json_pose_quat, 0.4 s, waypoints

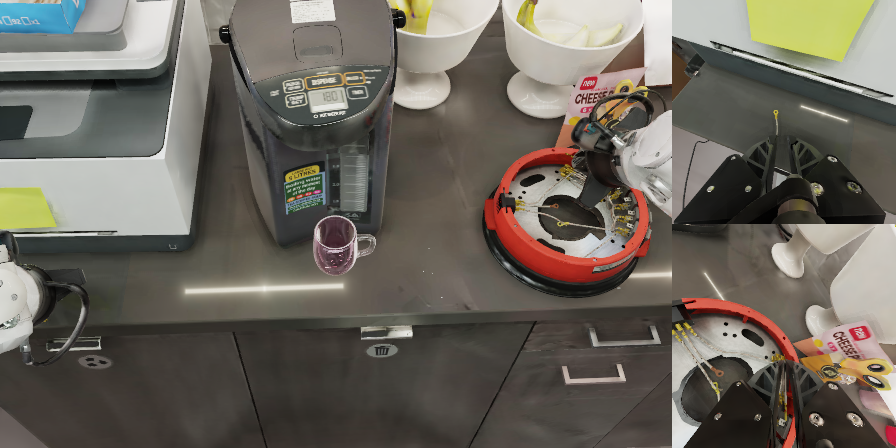R 653 -385 94, 65 9 -75, 66 -55 51, 0. L 492 394 42, 51 15 -84, 33 -94 3, 12. Camera 17 12 869, 57 -3 -82, -6 -100 0
{"right": {"position": [0.653, -0.385, 0.094], "rotation": [0.127, 0.818, 0.456, 0.327], "gripper": 0.000}, "left": {"position": [0.492, 0.394, 0.042], "rotation": [0.033, -0.946, -0.163, -0.277], "gripper": 0.012}}

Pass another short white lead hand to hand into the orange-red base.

{"right": {"position": [0.656, -0.395, 0.088], "rotation": [0.140, 0.811, 0.466, 0.326]}, "left": {"position": [0.491, 0.401, 0.032], "rotation": [0.043, -0.947, -0.160, -0.274], "gripper": 0.013}}
